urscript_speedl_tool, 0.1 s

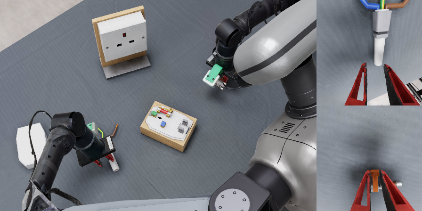R 214 1112 721, 2 100 -3, -77 4 63, 15. L -152 1088 421, 30 95 -3, 90 -28 34, 29. Camera 1132, 0 87 49, 100 0 0

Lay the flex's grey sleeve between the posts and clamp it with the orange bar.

speedl(in_tool([0.002, -0.004, 0.009, 0.00, 0.00, 0.00]), a=5) # right
rq_move(255) # right
speedl(in_tool([0.000, 0.000, 0.000, 0.00, 0.00, 0.00]), a=5) # left
rq_move(178) # left
